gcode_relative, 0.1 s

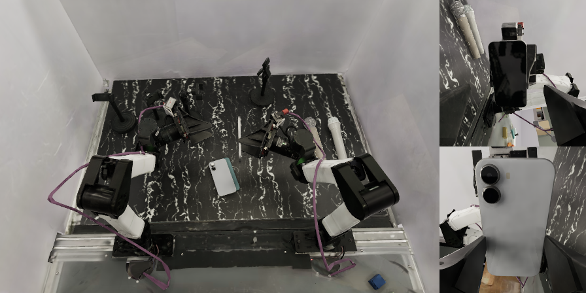R 281 -40 207, 40 91 4, 21 -5 -98, 71. L 327 78 223, 41 -91 5, -26 -6 97, 90. Camera -176 27 962, 51 1 -86, -2 -100 -2

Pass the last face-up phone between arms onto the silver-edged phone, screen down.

T1 G91 G1 X-5.0 Y-7.6 Z-5.2 A-2.6 B0.8 C-0.8 S29.7
T2 G91 G1 X-0.3 Y12.4 Z0.0 A0.0 B0.1 C-0.1 S90.6
